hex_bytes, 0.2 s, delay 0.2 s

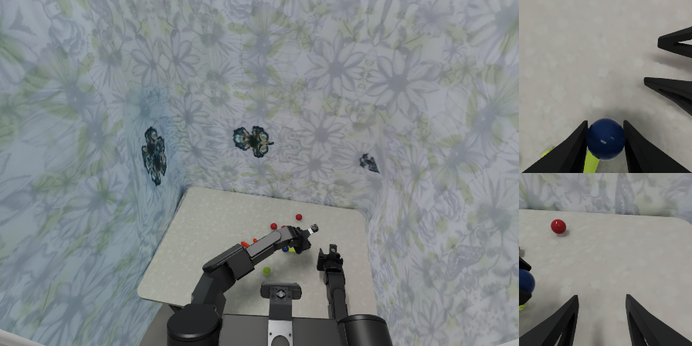R 304 1095 545, 4 40 92, 100 1 -5, 44. L 221 1093 576, 56 80 20, 35 -1 -94, 33. Camera 1162, 0 73 68, 100 -1 0

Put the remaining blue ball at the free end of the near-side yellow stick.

8008008008008008008E08017FC7FD800800800B94
